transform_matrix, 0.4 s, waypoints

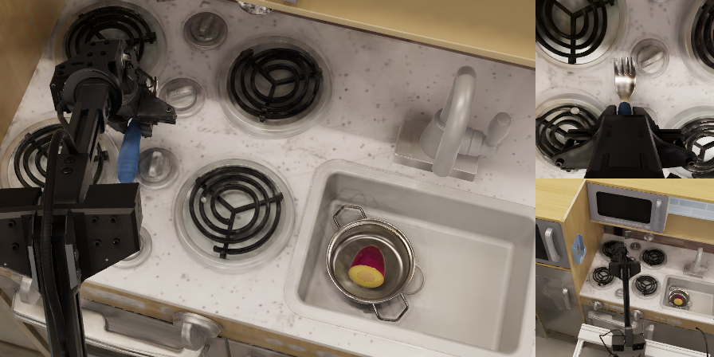R 415 118 48, 16 0 -99, 7 -100 1, 18. Camera 4 -132 900, 41 10 -91, 24 -97 0
matrix: 0.985 0.074 0.158 0.415 0.074 -0.997 0.004 0.118 0.157 0.008 -0.988 0.048; gripper: 0.018

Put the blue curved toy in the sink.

matrix: 0.960 0.234 0.151 0.344 0.232 -0.972 0.034 0.001 0.154 0.003 -0.988 0.071; gripper: 0.000
